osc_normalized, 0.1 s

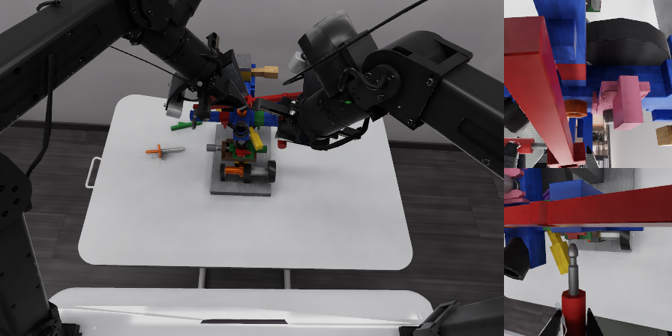R 301 -63 263, 28 37 -89, -2 -92 -39, 14. L 367 5 271, -2 -65 -76, 100 -3 0, 22. Camera 0 -1 700, 48 -2 -88, 1 -100 3

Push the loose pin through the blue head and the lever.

[0.000, 0.000, 0.000, 0.000, 0.000, 0.000, 1.00, 0.003, 0.000, 0.002, 0.000, 0.000, 0.000, 1.00]
